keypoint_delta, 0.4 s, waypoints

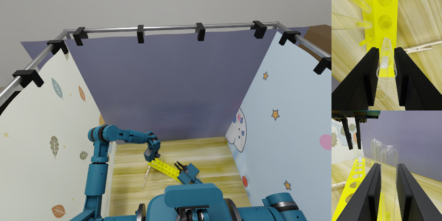R 64 1122 507, -70 0 71, 71 -1 70, 15. L -105 1108 549, 4 100 -1, -48 1 -87, 15. Camera 1258, -1 73 68, 100 2 0

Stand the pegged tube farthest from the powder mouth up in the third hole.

R500493500504501503496501495 L500505501493500486507501512
